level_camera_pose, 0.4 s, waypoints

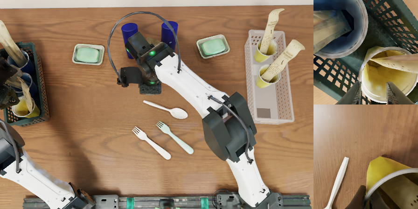R -36 813 340, -17 98 10, -1 -11 99, 6. L -463 785 280, 20 98 7, 86 -14 -48, 27. Camera 900, 0 95 32, 100 0 0
R491703335483598510499489599006 L384696320520598507586486452027

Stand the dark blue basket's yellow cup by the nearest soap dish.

R491708334484598509499491600000 L382698322519598508587487452026
